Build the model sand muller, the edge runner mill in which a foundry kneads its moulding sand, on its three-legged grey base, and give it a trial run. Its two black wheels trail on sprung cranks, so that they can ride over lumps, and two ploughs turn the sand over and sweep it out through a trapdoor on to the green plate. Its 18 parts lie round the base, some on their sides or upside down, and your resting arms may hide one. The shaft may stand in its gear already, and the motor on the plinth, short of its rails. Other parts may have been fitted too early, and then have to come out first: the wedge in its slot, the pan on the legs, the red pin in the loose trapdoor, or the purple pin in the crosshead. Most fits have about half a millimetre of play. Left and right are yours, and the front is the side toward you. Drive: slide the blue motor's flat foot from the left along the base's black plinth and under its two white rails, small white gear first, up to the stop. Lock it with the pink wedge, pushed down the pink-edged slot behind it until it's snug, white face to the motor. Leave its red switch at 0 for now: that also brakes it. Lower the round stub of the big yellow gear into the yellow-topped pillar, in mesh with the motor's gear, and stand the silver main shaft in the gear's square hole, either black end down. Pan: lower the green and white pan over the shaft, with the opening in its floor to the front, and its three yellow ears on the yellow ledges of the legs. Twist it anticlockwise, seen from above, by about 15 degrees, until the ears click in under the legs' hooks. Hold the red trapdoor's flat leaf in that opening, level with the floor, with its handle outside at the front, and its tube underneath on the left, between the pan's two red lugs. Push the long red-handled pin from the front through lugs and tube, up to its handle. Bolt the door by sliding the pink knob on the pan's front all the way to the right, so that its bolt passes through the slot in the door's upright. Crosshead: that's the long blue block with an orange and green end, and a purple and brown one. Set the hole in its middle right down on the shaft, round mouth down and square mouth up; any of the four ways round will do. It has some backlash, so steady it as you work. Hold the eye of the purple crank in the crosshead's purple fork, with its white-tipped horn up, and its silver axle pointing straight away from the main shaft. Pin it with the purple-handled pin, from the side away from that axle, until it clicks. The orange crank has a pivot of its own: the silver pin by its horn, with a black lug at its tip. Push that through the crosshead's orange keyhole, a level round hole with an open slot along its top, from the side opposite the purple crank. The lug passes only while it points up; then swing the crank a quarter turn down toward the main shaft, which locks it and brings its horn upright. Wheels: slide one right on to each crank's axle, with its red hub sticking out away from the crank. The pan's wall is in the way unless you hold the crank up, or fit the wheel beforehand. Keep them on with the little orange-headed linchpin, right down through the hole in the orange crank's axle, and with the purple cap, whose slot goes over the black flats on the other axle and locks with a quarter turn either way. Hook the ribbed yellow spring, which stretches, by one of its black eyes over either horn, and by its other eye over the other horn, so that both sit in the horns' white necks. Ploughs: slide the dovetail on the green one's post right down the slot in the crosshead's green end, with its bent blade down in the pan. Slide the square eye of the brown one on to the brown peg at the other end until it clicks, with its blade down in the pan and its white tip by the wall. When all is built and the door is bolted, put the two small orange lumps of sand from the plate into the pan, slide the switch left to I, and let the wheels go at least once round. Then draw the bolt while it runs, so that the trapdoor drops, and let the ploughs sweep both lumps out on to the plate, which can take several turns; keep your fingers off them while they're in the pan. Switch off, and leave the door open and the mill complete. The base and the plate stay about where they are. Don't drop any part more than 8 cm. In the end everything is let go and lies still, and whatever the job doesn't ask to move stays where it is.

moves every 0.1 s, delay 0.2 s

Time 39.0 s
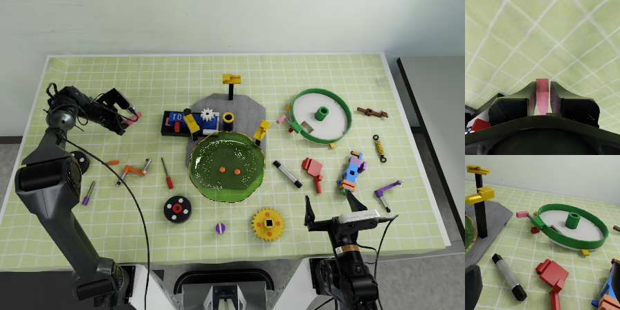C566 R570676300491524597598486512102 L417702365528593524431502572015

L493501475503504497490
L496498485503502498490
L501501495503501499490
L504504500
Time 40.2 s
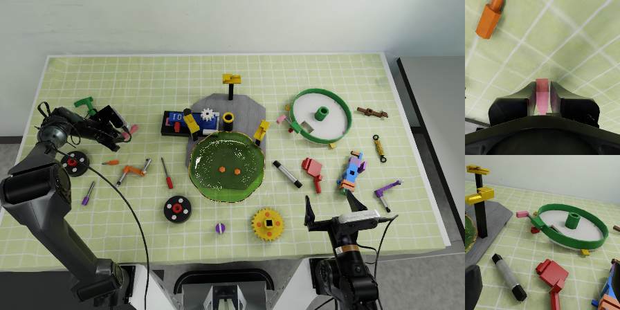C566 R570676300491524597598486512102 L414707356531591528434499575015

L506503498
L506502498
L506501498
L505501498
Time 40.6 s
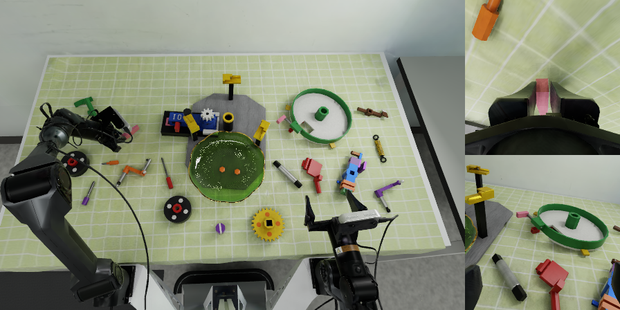C566 R570676300491524597598486512102 L414709357531591528434499575015

L504501498
L503501498
L502501499
hold
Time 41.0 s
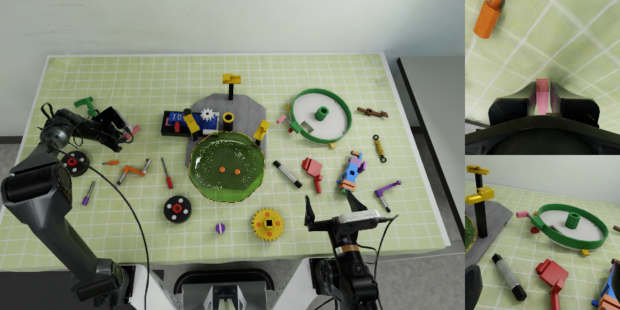C566 R570676300491524597598486512102 L415709356532591528434500575015

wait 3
L500502500
L500505500
L500507500
L500509500
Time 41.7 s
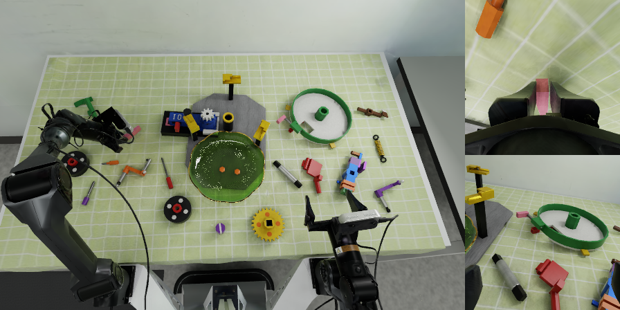C566 R570676300491524597598486512102 L416709356532591528434500575015

L500509500
L500507500
L500507500
L500508500
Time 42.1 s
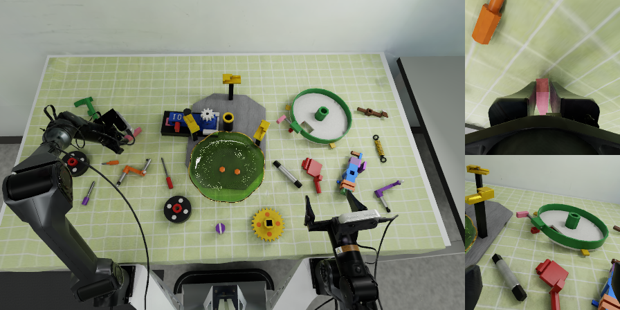C566 R570676300491524597598486512102 L416712356532590528434500575015

L500506500
L500504500
L500504499
L500504499
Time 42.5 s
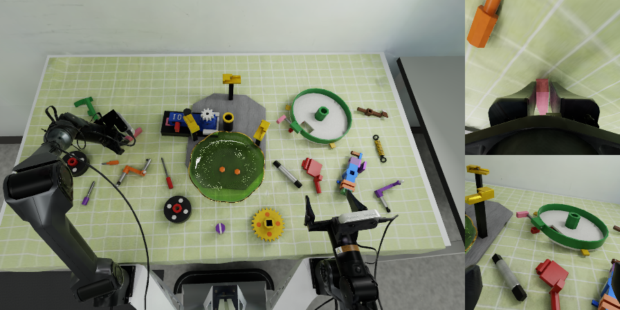C566 R570676300491524597598486512102 L416713356532590529434500575015

L500504499
L500503499
L500503499
L500503499
L500500500
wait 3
L500500500500500500517
L500500500500500500517
L500500500500500500512
L499496501
L499495501
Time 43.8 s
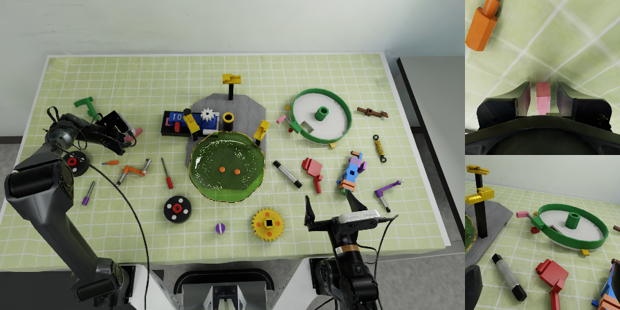C566 R570676300491524597598486512102 L416714356532590528434501575030

L499495501
L499495501
L499496501
L499496501
L499496501
L499497501
hold
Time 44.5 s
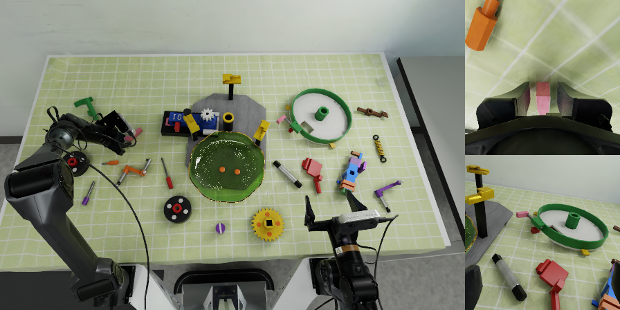C566 R570676300491524597598486512102 L416714356532590528434500575030

hold
hold
L496489497
L491479494
L491476493499496499500
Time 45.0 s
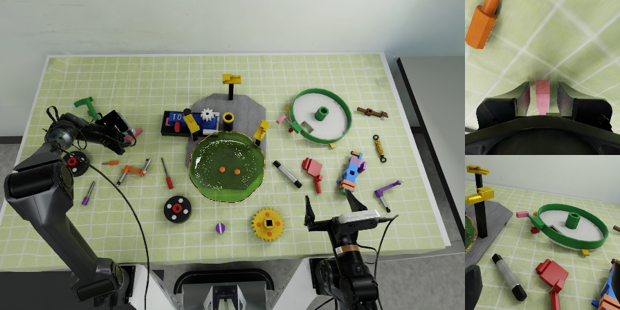C566 R570676300491524597598486512102 L416713356532590529434500575030

L492478492497493497500
L496484495494486495500
L499489498492482494500
L500492501491479493500
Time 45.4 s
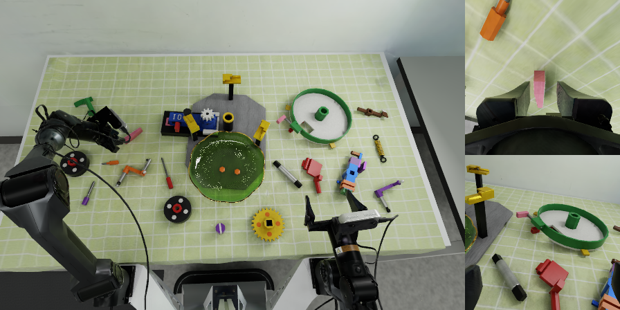C566 R570676300491524597598486512102 L413706355531590530430500571030

L500492502491478493500
L501492502492477493500
L502492502492477493500
L503493502492478493500
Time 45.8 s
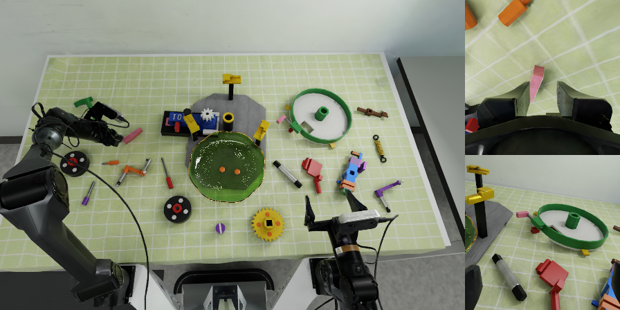C566 R570676300491524597598486512102 L412704355530591530415511551030

L502493503492478493500
L502493503492478493511
L503492502492478493511
L503493502492478493505
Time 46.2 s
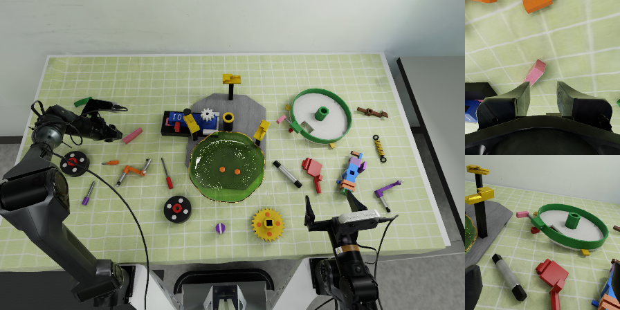C566 R570676300491524597598486512102 L412702356528591530405521525033

L503494502493478493500
L503494502493478493500
L503494502493478493500
L503495502492478493500
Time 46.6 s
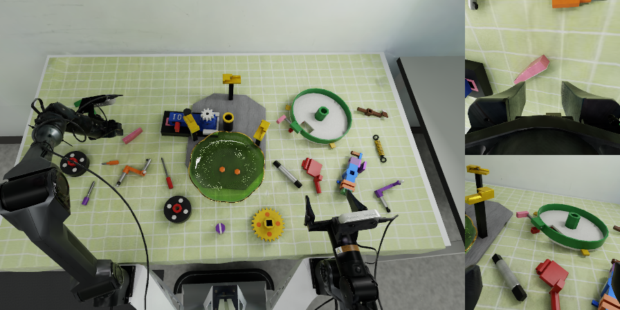C566 R570676300491524597598486512102 L412700357527591531404529497041

L502495502492478493500
L503496501492478493500
L503497501492478493500
L503498500492478493500
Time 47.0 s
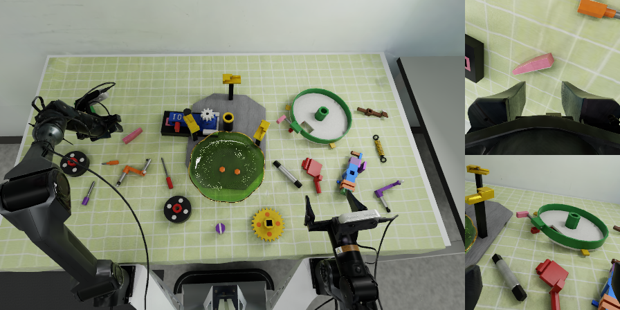C566 R570676300491524597598486512102 L412699358526592531411535470041

L503498501492478494500
L503499500492478494500
L503499500492478494500
L502500500492478493500
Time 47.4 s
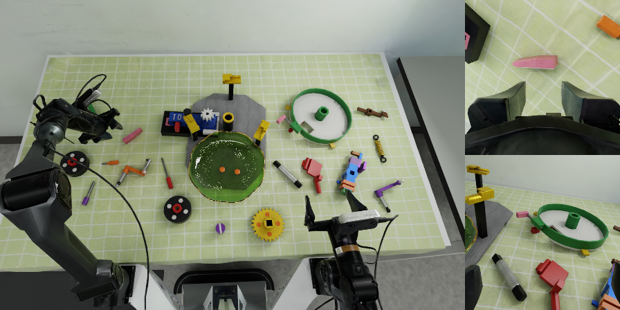C566 R570676300491524597598486512102 L412699358525592530426538445041

L502500500492477493500
L502501500492477493500
L503503499491478494500
L503504499491478494500
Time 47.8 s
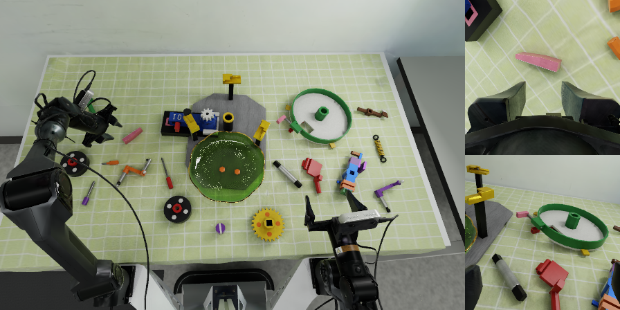C566 R570676300491524597598486512102 L413698358524593529447538424041

L503505498491478494500
L503507498491478493500
L502508498490478493500
L502509498490478494500
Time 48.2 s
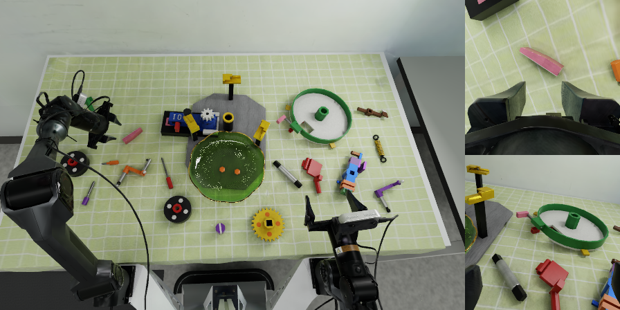C566 R570676300491524597598486512102 L413698358522593529472534410041

L503510497490478494500
L503510497490478494500
L503510497490478494500
L503511497490478494500
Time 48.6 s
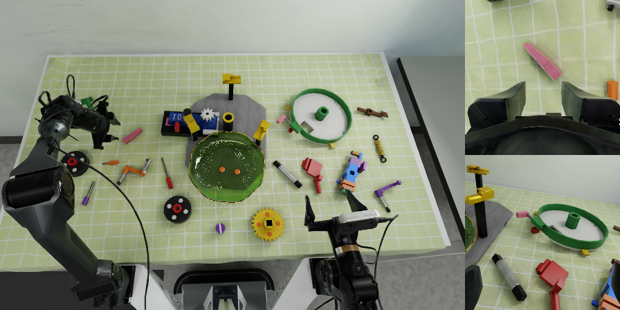C566 R570676300491524597598486512102 L413699358522594527499528404041

L502511496490477494500
L502511496490477495500
L502511496489477495500
L503511496489478495500
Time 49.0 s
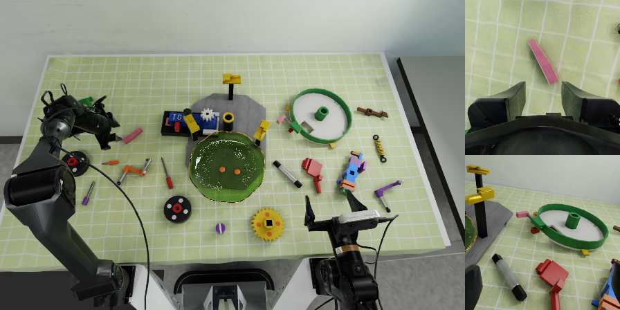C566 R570676300491524597598486512102 L413701358521594525527519406041

L503511496490478495500
L502511496490478495500
L502511496490477496500
L502510496492485497500
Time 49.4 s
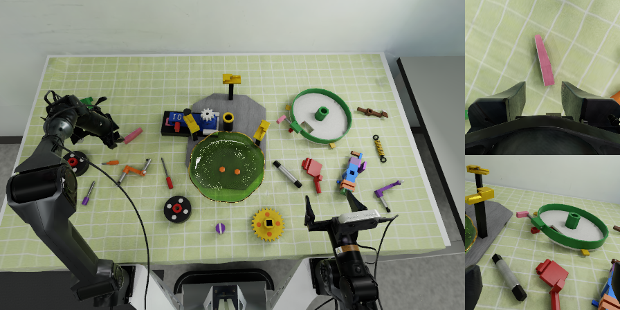C566 R570676300491524597598486512102 L413702357520595523552509415041

L502508497495493498500
L502506497497499499500
L502506498497501500500
L501506497497501500500
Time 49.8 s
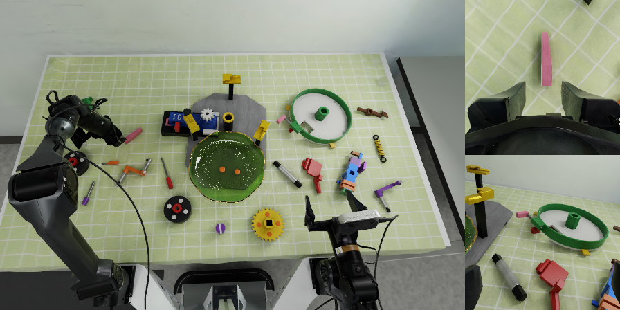C566 R570676300491524597598486512102 L413704357520596521566503425041

L502506497497501500500
L502505498
L501503499
hold
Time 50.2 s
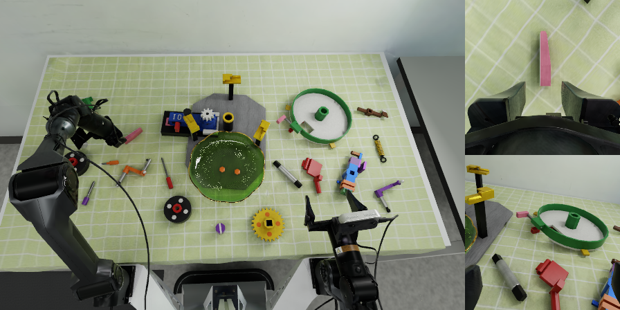C566 R570676300491524597598486512102 L414705356520596520566501425041

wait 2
L502506500
L503511501500499500500
L502510501
L502512500
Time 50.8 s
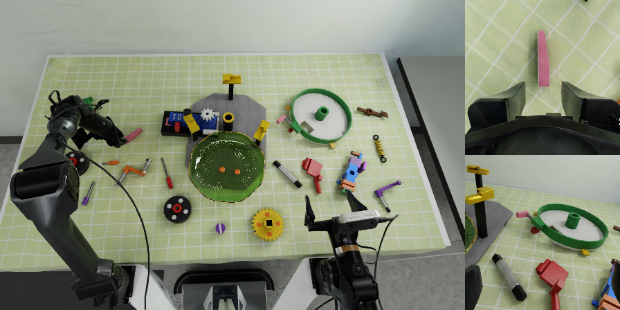C566 R570676300491524597598486512102 L414705356520596518566500425041

L501512501
L501513502
L501510501
L501509501
